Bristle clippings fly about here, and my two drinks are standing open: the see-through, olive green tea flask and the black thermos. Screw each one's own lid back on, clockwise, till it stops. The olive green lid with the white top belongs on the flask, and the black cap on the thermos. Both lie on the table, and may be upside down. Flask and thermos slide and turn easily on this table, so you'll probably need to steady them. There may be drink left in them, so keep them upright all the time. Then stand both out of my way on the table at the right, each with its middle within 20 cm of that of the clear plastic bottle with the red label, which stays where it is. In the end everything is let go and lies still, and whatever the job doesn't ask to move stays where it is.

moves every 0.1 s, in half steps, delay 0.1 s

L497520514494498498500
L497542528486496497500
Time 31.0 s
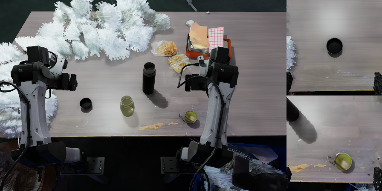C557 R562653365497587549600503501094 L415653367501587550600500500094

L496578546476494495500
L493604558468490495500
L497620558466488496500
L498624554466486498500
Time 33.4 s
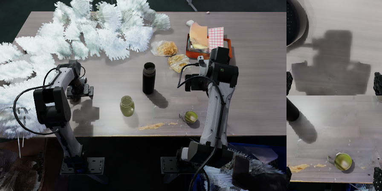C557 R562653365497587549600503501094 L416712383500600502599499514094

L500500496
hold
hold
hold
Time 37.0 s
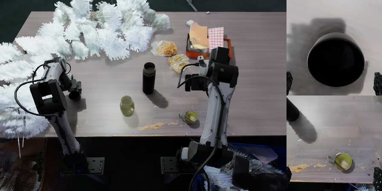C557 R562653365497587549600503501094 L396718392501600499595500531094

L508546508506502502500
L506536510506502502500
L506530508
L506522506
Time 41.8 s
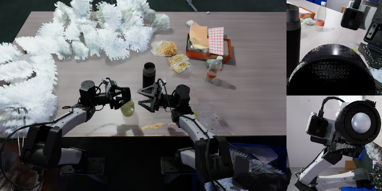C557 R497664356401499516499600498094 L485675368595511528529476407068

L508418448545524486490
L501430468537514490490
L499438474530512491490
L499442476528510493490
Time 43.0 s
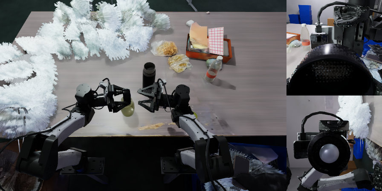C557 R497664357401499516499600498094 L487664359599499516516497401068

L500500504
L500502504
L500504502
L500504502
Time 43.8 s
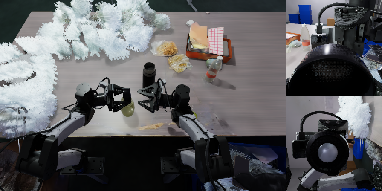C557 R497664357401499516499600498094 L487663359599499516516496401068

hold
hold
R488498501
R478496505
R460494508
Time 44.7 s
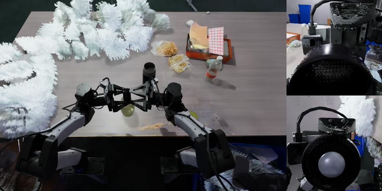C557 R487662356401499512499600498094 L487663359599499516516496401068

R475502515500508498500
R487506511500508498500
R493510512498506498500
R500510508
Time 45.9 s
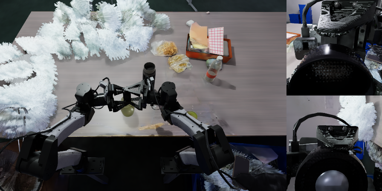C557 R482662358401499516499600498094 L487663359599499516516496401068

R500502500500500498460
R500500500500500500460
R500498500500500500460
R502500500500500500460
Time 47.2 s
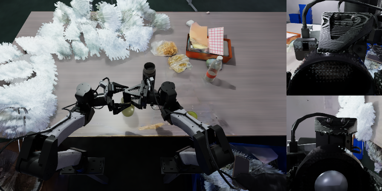C557 R482663359401500516500600497069 L487663359599499516516496401093

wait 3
L496500500
L492500500
R508498500 L480500497
R516498503 L470500495
R536496512502502498490 L468502495
R551494520504504496490 L474510491
R554486547509516488490 L487516487494506502500
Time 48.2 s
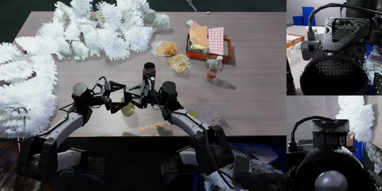C557 R484663360402500518500600498069 L484661360598498519519499402093

R545478564515524481490 L491520488492506502500
R537472576520532465490 L492520490492506502500
R540480584522542451490 L492520492492506502500
R555498575519544435490 L494520500492500502500
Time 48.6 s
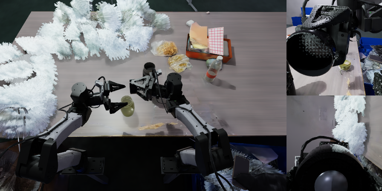C557 R490658370405507530509599506069 L483661359598498517517499402093

R567516561516544423490 L494522508490496502500
R585532532510536410490 L494528542488480501500
R598540509507530402490 L493532576484462503500
R609544479501518396490 L490536620484440503500
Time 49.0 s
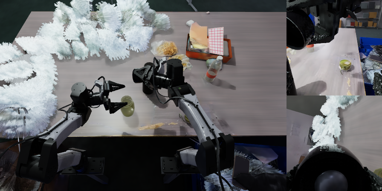C557 R497653380420531551544589515069 L483661361598498520520499402093

R620544455497510392490 L487534650486424503500
R627540430491500391490 L489504660496416496500
R632538410485492391490 L487474658508410490500
R635530392479484395490 L496424630523418475500
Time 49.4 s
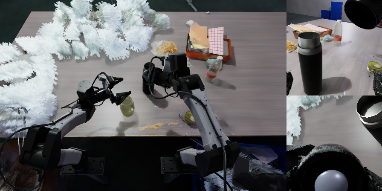C557 R512652375446561557581557516069 L482667379587503550550494413093

R634522380475478397490 L503384606534424462500
R619520387472478413490 L513352565539440444500
R603518395471480425490 L518336535541450432500
R572520425474486451490 L526348509532458419500
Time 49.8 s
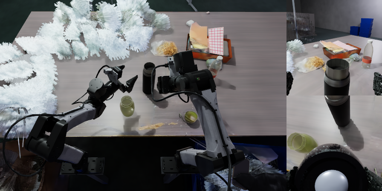C557 R528651362474582551596516523069 L488654391568484572572496431093

R546518452481494469490 L530366493524464411500
R527516473487498485490 L538430498500464416500
R519512485490502492490 L538484508482462423500
R512508491492502496490 L531550521464456446500
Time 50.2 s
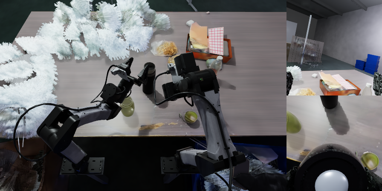C557 R534652355485588544596502528069 L500639389548458577576476440093

R510506492494504498490 L526596533456454466500
R508504494494504498490 L516628535451452486500
R504502498 L515646533450452502500
L511660525451450518500
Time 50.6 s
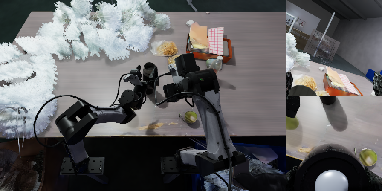C557 R535653354487590542596501528069 L507651391526468591581455461093

L509672516451452528500
R500504504 L500682504452450540500
R500502504 L492684494456450548500
L481678481459448558500
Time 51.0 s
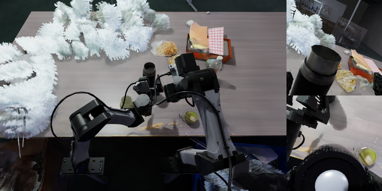C557 R535653354487590541596501527069 L510672392509491599591461488093

L469674471465446566500
L471644477473452563500
L477616487479460557500
L493572516488478537500
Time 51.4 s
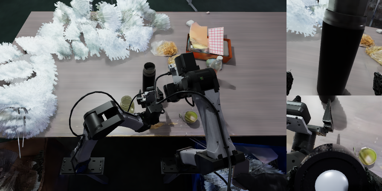C557 R535653354487590541596501527069 L509694388488506599598487513093

L510540537495492524500
L518522543499500514500
L520518547500504510500
L510520535500504508500
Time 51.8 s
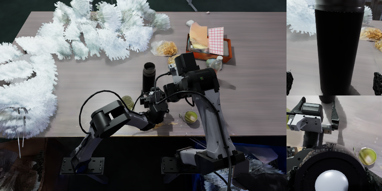C557 R535653354487590541596501527069 L512697392483506598598497517093

L507522522500504506500
L506526510498504506500
L504528508
L504530508
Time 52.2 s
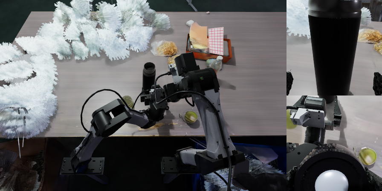C557 R535653354487590541596501527069 L512696394484505599599498516093

L502530508
L502526508
L500514506
L500502504
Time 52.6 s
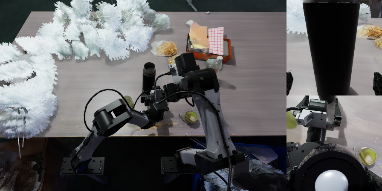C557 R535653354487590541596501527069 L513700395485506599599501515093

L500496502
hold
hold
hold
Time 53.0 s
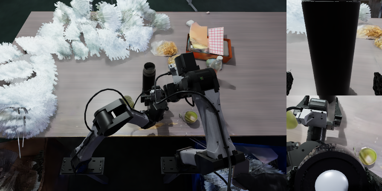C557 R535653354487590541596501527069 L513700395485506599599500515093

L498502510
L497504522502498500500
L496506538504500500500
L494512548506500500500
L494512554506502502500
L494510554506502502500
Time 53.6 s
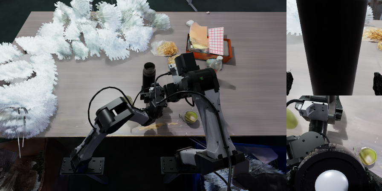C557 R535653354487590541596501527069 L511701402483504599599499517093

L496504548508504502500
L496502544508504500500
L499502530506504500500
L501502522504504500500
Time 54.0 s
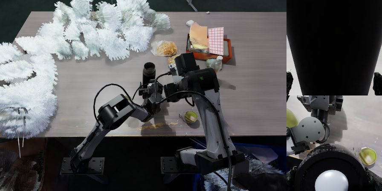C557 R535653354487590541596501527069 L509703410483501598598500517093

L506500510
L508500504
L506502500
L504504500
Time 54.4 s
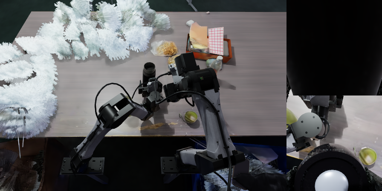C557 R535653354487590541596501527069 L509702412483500599599499517093

L504504500
L502504498
hold
hold
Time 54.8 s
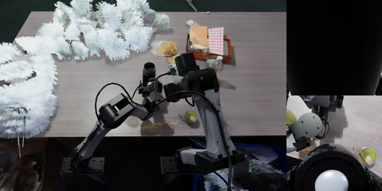C557 R535653354487590541596501527069 L509703412484500599599499516093

L500502500500500502460
L500502498500500502460
L500502500500500502460
L500502498500500502460
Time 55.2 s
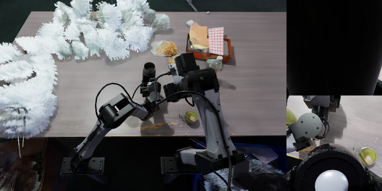C557 R535653354487590541596501527069 L510702412485500599599499515074

L500502500500500502460
L500502500500500502460
hold
hold
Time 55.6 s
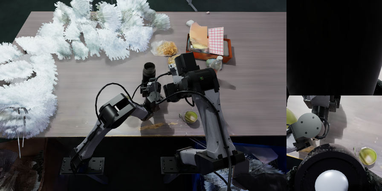C557 R535653354487590541596501527069 L510702412485499599599499515074

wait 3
L500500500
L500488500
L500478500
L504466492
L507452484500502500490
L518452467500508500490
L524450449500510500490
L535452430500514500490
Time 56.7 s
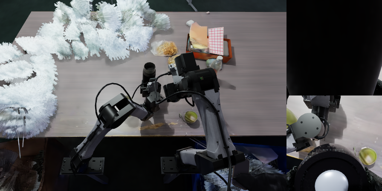C557 R535653354487590541596501527069 L510702411485500599599501515074

L546452418502518498490
L550452414502520494490
L546454414502520492490
L544454418504518492490
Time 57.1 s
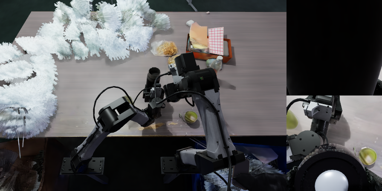C557 R535653354487590541596501527069 L516702401494501600600504506074

L542454420504518490490
L542454418504518490490
L540454416502518490490
L540456416502518490490
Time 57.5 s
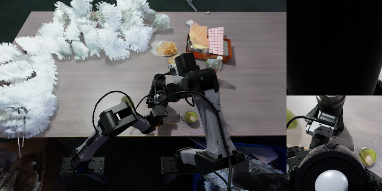C557 R535653354487590541596501527069 L522702390503501600600504497074

L540456416502518490490
L538456418502518490490
L538456418502518490490
L534460421502516490490
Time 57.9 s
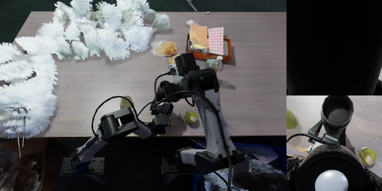C557 R535653354487590541596501527069 L529702379512501599599504488074

L531462425502514490490
L521470443502512490490
L512478459502508490490
L503480474500504490490
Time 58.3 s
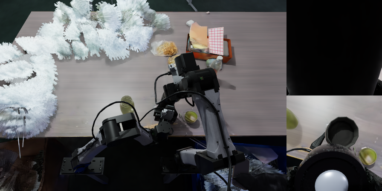C557 R535653354487590541596501527069 L534702370520501598598504480074

L499482482500502490490
L499482484500502490490
L499482484500502490490
R500508500498500500490 L499482484500502490490
R500518500494498500490 L499482484500502490490
R500530502488500497490 L499482484500502490490
R500544502484500495490 L501482486500502492490
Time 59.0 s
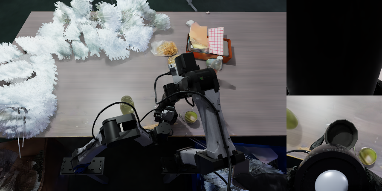C557 R536653354487590541596501527069 L534702369520500598598503480074

R500550502480500495490 L501490488500500494490
R500548500482498495490 L500494494
R498532498488498497490 L498500498
R500522496492498498490 L498506502
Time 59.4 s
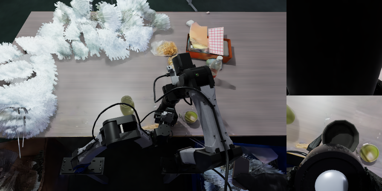C557 R536659355489593534596501526069 L535702367522500598598502478074

R500514498 L498504502
R500514498 L498504502
R500514498 L498504502
R500514498 L498504502
R500512498 L498504502
R500508500 L498504502
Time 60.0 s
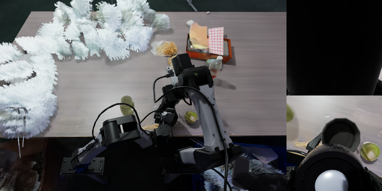C557 R536660354490594532596501526069 L535702367522500598598502478074

L498504502
L500504502
L500504502
L500504502
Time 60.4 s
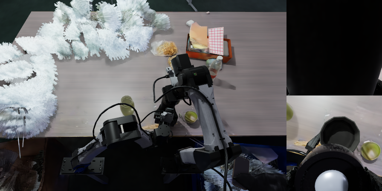C557 R536661354490594531596501526069 L535702367521499598598500479074

hold
hold
L500504502
R499500514500502500490
R499500528
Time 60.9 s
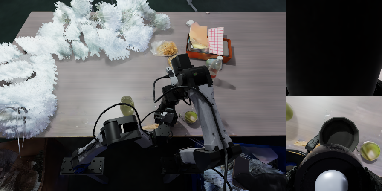C557 R536661355490594531596501527069 L535702367521499598598500479074

R500500546498506500490
R499496558500506500490
R500498550504506500490
R500504534504504500490
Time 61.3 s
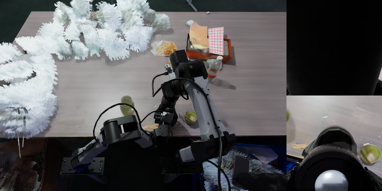C557 R535664361492596527597501525069 L535702367521499598598499479074

R501506516
R502510508
R502510504
R502502502
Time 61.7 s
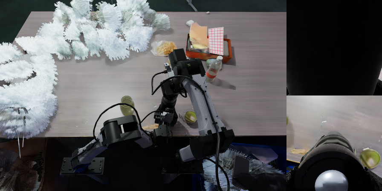C557 R535666364492596528597501524069 L535702367521499598598499479074

R502494502
R502494500
R502496498
R502496498
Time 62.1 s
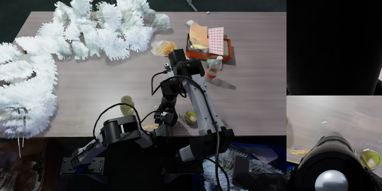C557 R535666364492596528597501524069 L535702367521499598598499479074

R502496498
R502496498
R502498498
R502500498
R500506498
R500510498
R500514498
R500520498
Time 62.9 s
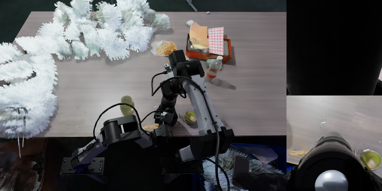C557 R535668365492595529597501524069 L535702367521499598598499479074

R500526496
R500528498
R498522498
R498522498
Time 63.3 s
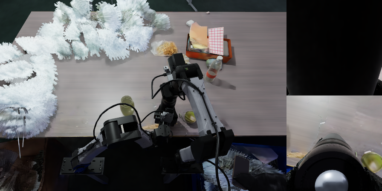C557 R535672365492595529597501524069 L535702367521499598598499479074

R498516498
R498516496
R498516496494500500490
R498516496492500500490
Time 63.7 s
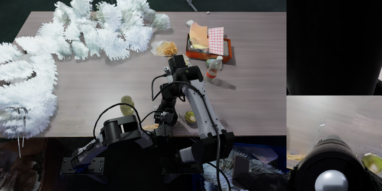C557 R535672365492594532597501524069 L535702367521499598598499479074

R500516496492500500490
R500514496492500500490
R500514496492500500490
R500514496492500500490
R500514496492500500490
R500514496494500500490
R500514496494500500490
R500514494494500500490
R500514494492500498490
R500514494492500498526
R500514494492500498526
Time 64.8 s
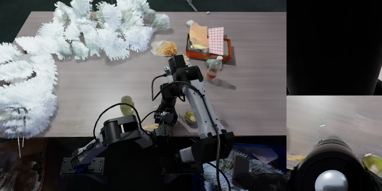C557 R535672365491594532597501524070 L535702367521499598598499479074

R500512494494500500522
R500494498
R498482498
R500482498
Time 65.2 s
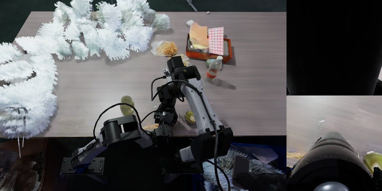C557 R535676365492596527597501524093 L535702367521499598598499479074

R500482500506500500500
R500482500506500500500
R500484500506488498500
R500484502504478496500
R498490502502446490500
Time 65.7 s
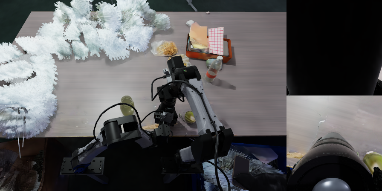C557 R535676365492596528597501525093 L535702367521499598598499479074

R498496502499420484500
R498502502497396478500
R498508502493380474500
R498516504491372472500
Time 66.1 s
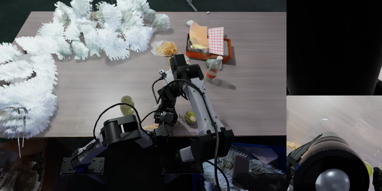C557 R535673365489596527583494556093 L535702367521499598598499479074

R498518502489366469500
R498518500489364469500
R498516500489364469500
R498516498489364471500
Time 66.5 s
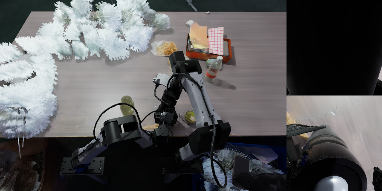C557 R535674366490598518535487593093 L535702367521499598598499479074

R500518496487366469500
R504518496487382471500
R504518494487396473500
R502516494489426479500
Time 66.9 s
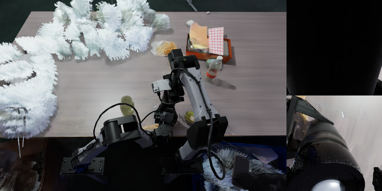C557 R535674366492599511477487596093 L535702367521499598598499479074

R502516494489454485500
R502516494490474490500
R502516496490484492500
R500516496490488492500
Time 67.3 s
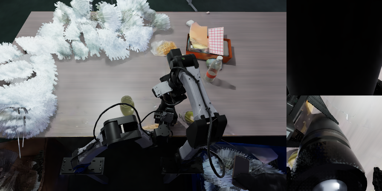C557 R535674366494599510457488589093 L535702367521499598598499479074

R500516496490490492500
R500514496490492494500
R502508496494496496500
R502502496498498498460
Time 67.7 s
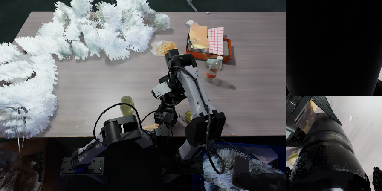C557 R535676365497600506452493588093 L535702367521499598598499479074

R500498498500500500460
R500498498500500500460
R498498502502500502460
R498498502502500502460
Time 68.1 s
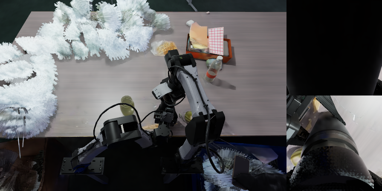C557 R536676365498600505452495587068 L535702367521499598598499479074

R498498502502500502460
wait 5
R498500502
R498506502
R498512502
R498518502
R498524502
R498518502
